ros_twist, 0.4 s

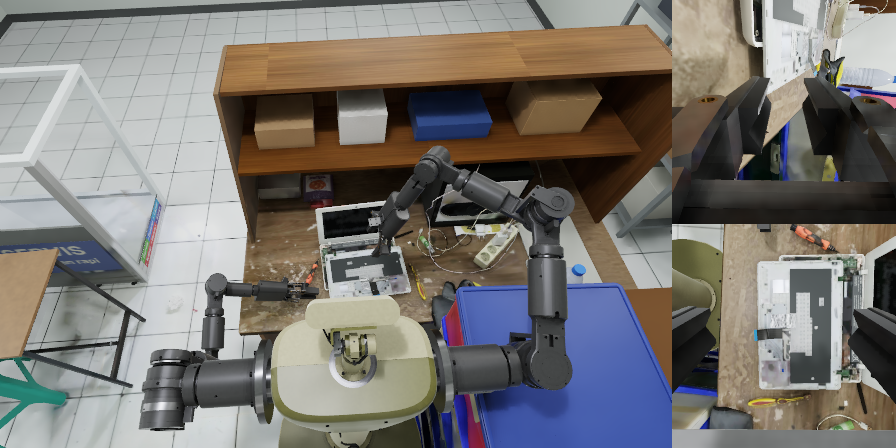R 431 -98 306, -2 34 -94, 100 6 0, 78. L 379 104 69, 6 -92 -38, 3 -38 93, 22. Camera -192 29 1349, 56 -1 -83, -5 -100 -2

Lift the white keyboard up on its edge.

right_twist: {linear: {x: 0.000, y: 0.000, z: 0.000}, angular: {x: 0.00, y: 0.00, z: 0.00}}
right_gripper: {position: 0.078}
left_twist: {linear: {x: 0.013, y: -0.060, z: -0.049}, angular: {x: 0.11, y: 0.00, z: 0.00}}
left_gripper: {position: 0.022}
